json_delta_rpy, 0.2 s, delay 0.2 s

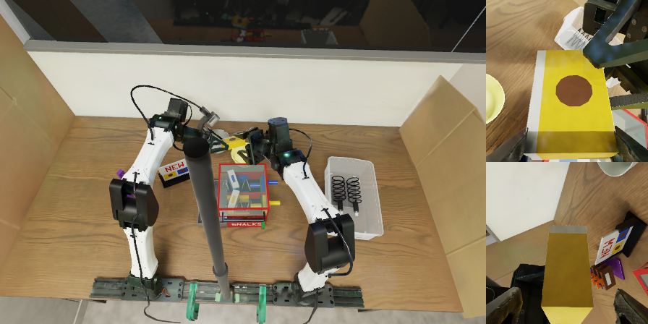R 429 -16 278, 49 75 -45, -48 -21 -86, 63. L 429 36 270, 8 -90 -43, -79 -32 52, 50. Camera -112 -36 1008, 54 0 -84, 3 -100 2

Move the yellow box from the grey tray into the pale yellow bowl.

{"right": {"grip": 0.69}, "left": {"position": {"x": 0.1, "y": 0.0, "z": -0.3}, "grip": 0.10}}
